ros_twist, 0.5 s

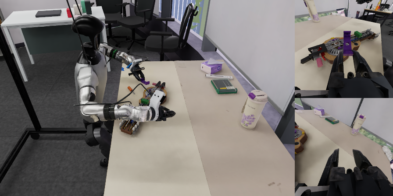R 367 -266 185, 78 51 -37, 60 -77 22, 35. L 241 131 106, 46 -83 -32, -86 -50 6, 22. Camera 257 -963 768, 1 81 -59, 100 -2 0

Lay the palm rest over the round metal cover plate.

right_twist: {linear: {x: -0.032, y: 0.066, z: -0.009}, angular: {x: 0.01, y: 0.16, z: 0.40}}
right_gripper: {position: 0.035}
left_twist: {linear: {x: 0.018, y: -0.101, z: 0.019}, angular: {x: -0.13, y: -0.04, z: -0.37}}
left_gripper: {position: 0.007}
